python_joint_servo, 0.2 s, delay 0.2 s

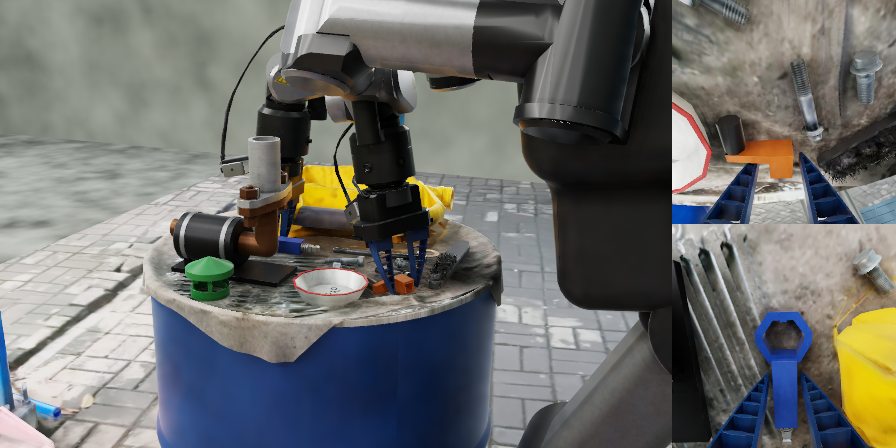R joints -88 -27 78 -39 92 -73 118, 524 -112 14, 10 1 -100, 9 -100 0, 31. L joints -101 24 -94 -88 -74 -69 -139, 263 -30 12, -18 4 -98, -52 -85 7, 38. Camera -121 973 430, 42 -86 -29, -90 -44 0
right.servo_j([-1.539, -0.478, 1.367, -0.685, 1.610, -1.279, 2.060])
right.gripper.move(0.031)
left.servo_j([-1.764, 0.412, -1.640, -1.536, -1.286, -1.207, -2.434])
left.gripper.move(0.038)

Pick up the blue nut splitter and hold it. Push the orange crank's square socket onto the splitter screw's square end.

right.servo_j([-1.565, -0.469, 1.456, -0.667, 1.528, -1.254, 2.053])
right.gripper.move(0.000)
left.servo_j([-1.764, 0.412, -1.641, -1.536, -1.286, -1.206, -2.433])
left.gripper.move(0.000)
